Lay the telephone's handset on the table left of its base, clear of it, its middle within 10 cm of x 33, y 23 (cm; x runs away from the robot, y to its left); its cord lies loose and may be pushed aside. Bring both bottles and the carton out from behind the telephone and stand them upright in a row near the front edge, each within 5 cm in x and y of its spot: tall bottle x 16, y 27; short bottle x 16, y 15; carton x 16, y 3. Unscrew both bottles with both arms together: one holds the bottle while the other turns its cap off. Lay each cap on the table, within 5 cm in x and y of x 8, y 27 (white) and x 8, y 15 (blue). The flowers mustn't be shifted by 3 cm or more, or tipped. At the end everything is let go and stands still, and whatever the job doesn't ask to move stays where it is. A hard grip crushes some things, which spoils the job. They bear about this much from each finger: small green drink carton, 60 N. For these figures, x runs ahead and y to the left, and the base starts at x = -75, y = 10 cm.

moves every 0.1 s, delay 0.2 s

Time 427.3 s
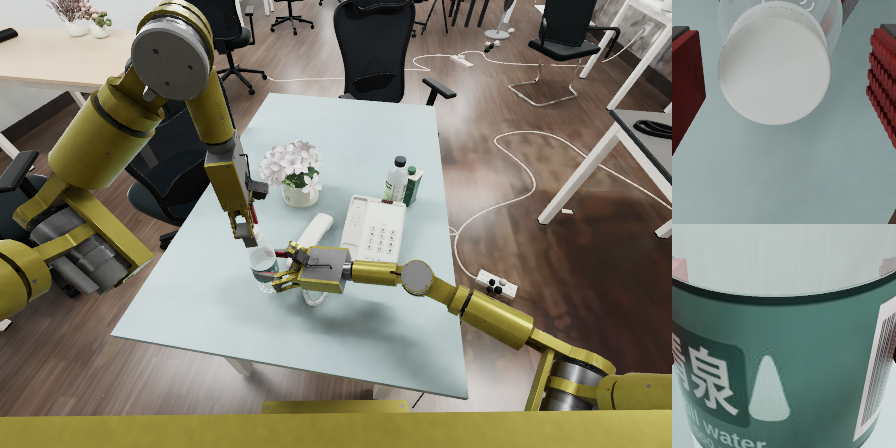C549 R457646346406524523524500597054e603629282 L459616345501600500516500401044e407575319 E500550

L500500500500500500470
L500500500500500500470
L500500500500500500470
L500500500500485500490
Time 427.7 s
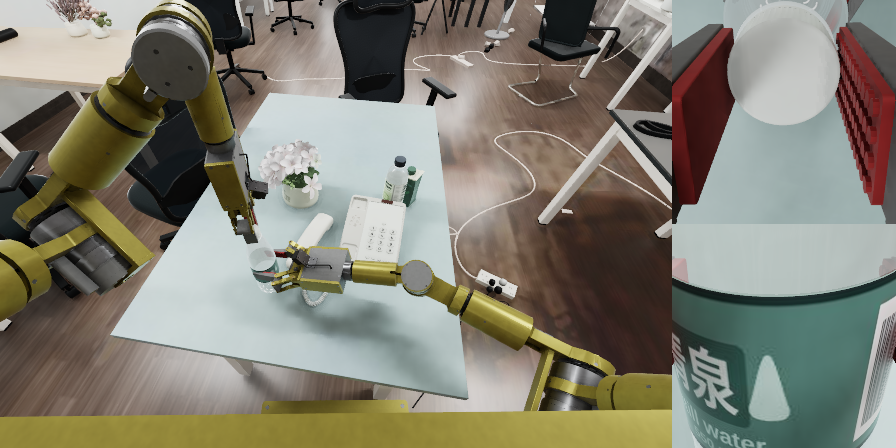C549 R457646346406524523524499597054e603630282 L459616345500600501516500401031e407575319 E500550

L500500500500470500490
L500499499500461500490
L500499499500454500490
L501500500499453500490
L501500500499453500490e503501499
